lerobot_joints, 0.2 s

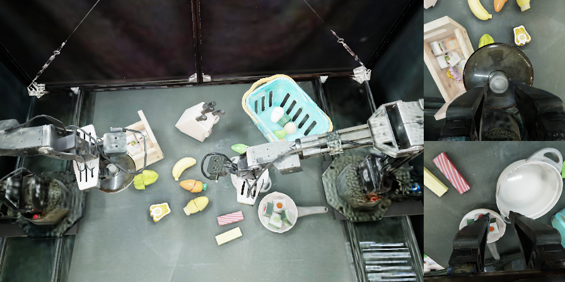R joints -1 3 21 0 68 16, 0 -133 100, 1 -5 -100, 96 -27 2, 26. L joints 7 -35 37 1 71 -2, 33 238 207, 5 -30 -95, -99 -14 -1, 26. Camera -252 -10 973, 42 -2 -91, -5 -100 0
{"right_j1.pos": -1.0, "right_j2.pos": 2.8, "right_j3.pos": 21.4, "right_j4.pos": 0.0, "right_j5.pos": 67.8, "right_j6.pos": 15.7, "right_grip.pos": 45, "left_j1.pos": 6.7, "left_j2.pos": -35.4, "left_j3.pos": 37.0, "left_j4.pos": 1.1, "left_j5.pos": 70.6, "left_j6.pos": -2.3, "left_grip.pos": 45}

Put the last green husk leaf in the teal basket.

{"right_j1.pos": -1.4, "right_j2.pos": 2.1, "right_j3.pos": 16.4, "right_j4.pos": 0.5, "right_j5.pos": 74.1, "right_j6.pos": 39.0, "right_grip.pos": 46, "left_j1.pos": 6.7, "left_j2.pos": -35.4, "left_j3.pos": 37.0, "left_j4.pos": 1.1, "left_j5.pos": 70.6, "left_j6.pos": -2.3, "left_grip.pos": 36}
